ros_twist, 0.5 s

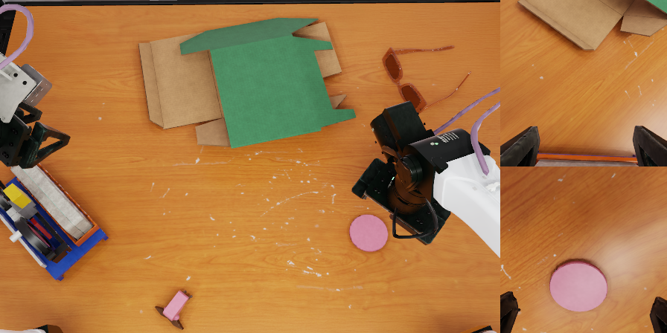R 246 -227 74, 7 -3 -100, -63 -77 -2, 94. L 340 315 198, 42 -44 -79, -65 -75 7, 67. Camera -7 -6 850, 40 2 -92, 0 -100 -2

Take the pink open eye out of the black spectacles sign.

right_twist: {linear: {x: -0.011, y: 0.012, z: -0.006}, angular: {x: 0.01, y: 0.06, z: 0.01}}
right_gripper: {position: 0.094}
left_twist: {linear: {x: -0.092, y: 0.080, z: -0.006}, angular: {x: 0.26, y: 0.20, z: -0.03}}
left_gripper: {position: 0.058}
